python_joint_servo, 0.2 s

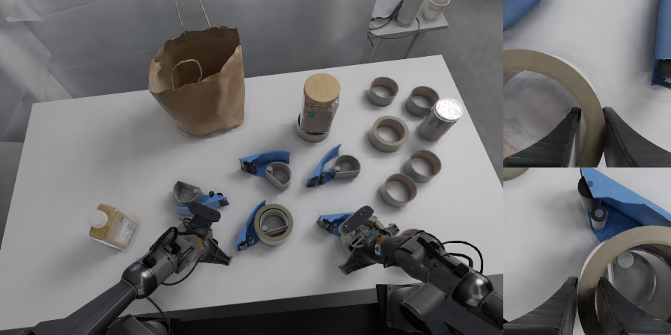R joints 45 56 -18 6 39 -4, 144 -199 74, 28 24 -93, 49 -87 -8, 15. L joints -40 76 -33 4 35 -11, 192 150 56, 22 -13 -97, -52 -85 0, 14. Camera 15 14 871, 42 1 -91, -11 -99 -6
right.servo_j([0.782, 0.974, -0.320, 0.101, 0.677, -0.066])
right.gripper.move(0.015)
left.servo_j([-0.691, 1.329, -0.581, 0.063, 0.615, -0.201])
left.gripper.move(0.014)

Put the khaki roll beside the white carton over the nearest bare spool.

right.servo_j([0.823, 0.985, -0.310, 0.055, 0.653, 0.004])
right.gripper.move(0.000)
left.servo_j([-0.694, 1.304, -0.610, 0.070, 0.674, -0.213])
left.gripper.move(0.000)
